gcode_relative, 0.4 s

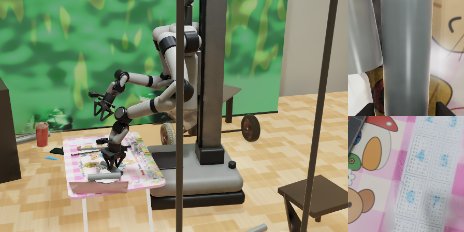R 474 -84 137, 52 23 -82, 41 -91 0, 89. L 399 286 29, 10 -12 -99, -77 -64 0, 37. Base. Camera 332 1915 857, -12 -93 -34, -99 13 0

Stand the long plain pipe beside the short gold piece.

T2 G91 G1 X-0.3 Y1.3 Z-8.9 A0.3 B0.2 C0.4 S33.5
